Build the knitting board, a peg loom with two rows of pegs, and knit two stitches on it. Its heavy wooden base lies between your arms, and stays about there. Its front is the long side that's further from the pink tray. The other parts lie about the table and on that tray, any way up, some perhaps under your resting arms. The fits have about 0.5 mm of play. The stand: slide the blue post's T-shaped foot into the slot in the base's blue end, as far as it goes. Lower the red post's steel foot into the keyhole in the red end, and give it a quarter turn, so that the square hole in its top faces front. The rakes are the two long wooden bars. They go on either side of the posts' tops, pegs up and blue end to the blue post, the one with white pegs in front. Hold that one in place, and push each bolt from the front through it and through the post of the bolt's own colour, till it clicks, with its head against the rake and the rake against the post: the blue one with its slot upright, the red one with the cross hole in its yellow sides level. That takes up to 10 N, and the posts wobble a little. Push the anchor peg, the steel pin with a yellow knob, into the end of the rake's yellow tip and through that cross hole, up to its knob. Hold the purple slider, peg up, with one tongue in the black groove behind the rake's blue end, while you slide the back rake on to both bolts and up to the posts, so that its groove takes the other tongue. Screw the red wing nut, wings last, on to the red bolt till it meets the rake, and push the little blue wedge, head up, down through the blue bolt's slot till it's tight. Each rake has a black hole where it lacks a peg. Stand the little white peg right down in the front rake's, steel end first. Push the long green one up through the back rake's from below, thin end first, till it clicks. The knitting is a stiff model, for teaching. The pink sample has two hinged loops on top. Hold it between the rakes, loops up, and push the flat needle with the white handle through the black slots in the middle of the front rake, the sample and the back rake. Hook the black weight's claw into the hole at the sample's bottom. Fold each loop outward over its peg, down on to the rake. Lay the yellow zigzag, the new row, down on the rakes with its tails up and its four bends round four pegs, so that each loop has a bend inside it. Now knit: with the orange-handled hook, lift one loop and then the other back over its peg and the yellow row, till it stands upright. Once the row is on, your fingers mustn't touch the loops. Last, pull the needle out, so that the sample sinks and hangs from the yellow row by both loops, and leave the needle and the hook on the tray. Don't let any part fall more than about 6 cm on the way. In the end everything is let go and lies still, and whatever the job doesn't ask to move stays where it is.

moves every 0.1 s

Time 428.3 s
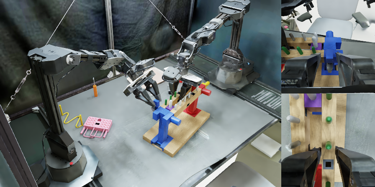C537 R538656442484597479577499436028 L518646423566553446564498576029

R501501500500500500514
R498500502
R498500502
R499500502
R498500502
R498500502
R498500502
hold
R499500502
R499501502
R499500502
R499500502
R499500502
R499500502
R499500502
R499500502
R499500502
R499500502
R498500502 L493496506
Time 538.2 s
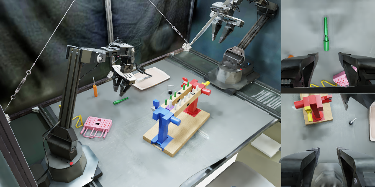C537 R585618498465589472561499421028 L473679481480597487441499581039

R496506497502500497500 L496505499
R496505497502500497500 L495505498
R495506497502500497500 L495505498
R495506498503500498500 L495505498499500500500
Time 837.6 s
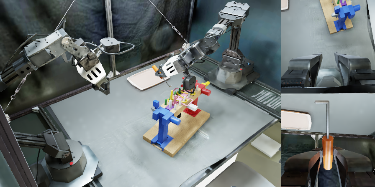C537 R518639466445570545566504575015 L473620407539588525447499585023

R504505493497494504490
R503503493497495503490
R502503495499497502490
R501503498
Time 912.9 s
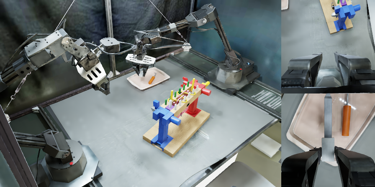C537 R502679521507598520407500537020 L473620407539588525447499585023

R501512506
R501510502
R501509500
R501510500
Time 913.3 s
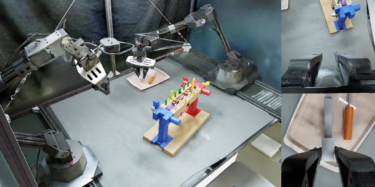C537 R502683522508598519407500538020 L473620407539588525447499585023

R501509500
R501509500
R501509500
R501509500
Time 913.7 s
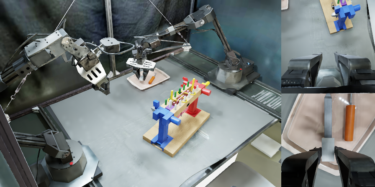C537 R503686522508598519407500538020 L473620407539588525447499585023

R501505500
R501502501
hold
hold
R501504501
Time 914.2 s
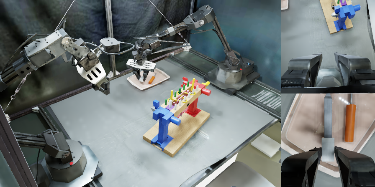C537 R503687522508598519407500538020 L473620407539588525447499585023

R501508501
R500509500
R500509499
R500507500
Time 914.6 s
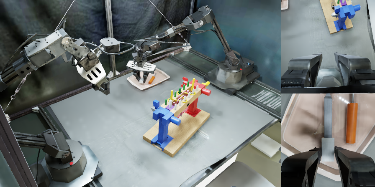C537 R503690522508598519408500538020 L473620407539588525447499585023

R500507500
R500507499
R500506500
R501504500
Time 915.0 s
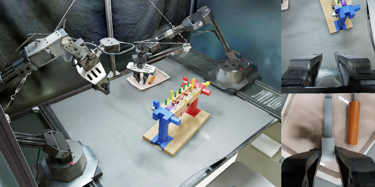C537 R503692522508598519408500538020 L473620407539588525447499585023

hold
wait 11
R501501501500501501517
R502502500500501500517
R502501500500500500514
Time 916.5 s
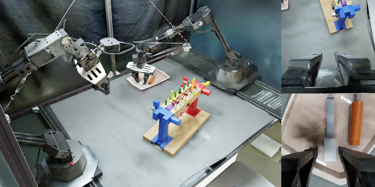C537 R502692523506598519408498539034 L473620407539588525447499585023

R503502498
R504502498
R504502497
R504501498
R504501498
R503501498
R504501498
R503502498
R503501497
R504501498
R504501498
R504502498
R503501498
R504501498
R503501498
R504502498
R503502497
R503501498
R502489495
R501477492
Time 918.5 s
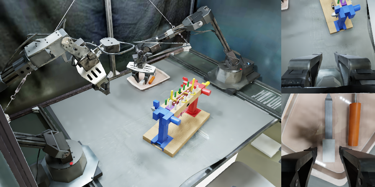C537 R503692523508598519408500539036 L473620407539588525447499585023

R499459488499498500500
R494442483499494503500
R496433476498487504500
R500432472496481505500
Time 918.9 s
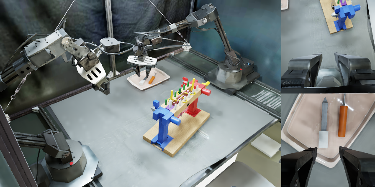C537 R505677519509598519405502531036 L473620407539588525447499585023

R505437471496478505500
R508441473496478505500
R511446474496478505500
R514450476496478504500
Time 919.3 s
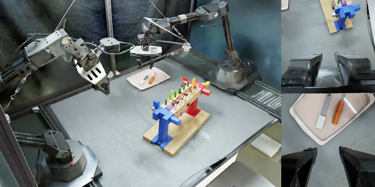C537 R509660511501599516400500504036 L473620407539588525447499585023

R517454477497478504500
R519456479497478504500
R521459479497477504500
R522461479497477504500
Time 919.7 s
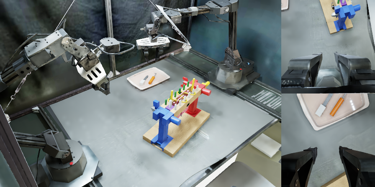C537 R516647504495599513403498476036 L473620407539588525447499585023

R523463481498478504500
R524464482498478504500
R525466483498477503500
R526467483498477504500
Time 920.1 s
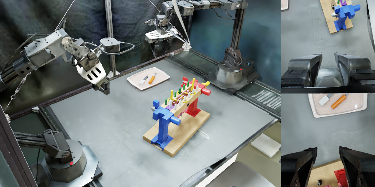C537 R524636500489599509413495451036 L473620407539588525447499585023

R526470485498477504500
R527471486498478504500
R528473487498478504500
R528475488499478504500
